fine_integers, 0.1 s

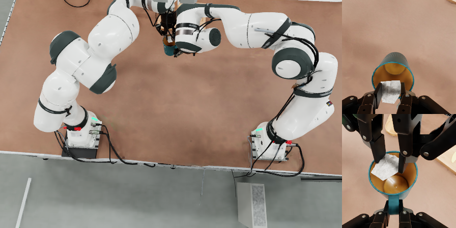R 395 18 208, 38 42 -83, 74 -67 0, 17. L 434 62 263, -13 -6 -99, 35 -94 0, 34. Camera -276 13 1204, 29 2 -96, 7 -100 0
39539,1814,20771,-25469,-11357,-7863,1750,43401,6245,26279,30520,5581,-2220,3355

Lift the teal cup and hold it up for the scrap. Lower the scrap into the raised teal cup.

39526,1819,20771,-25462,-11382,-7864,37,43716,6045,25415,30475,5575,-2072,30
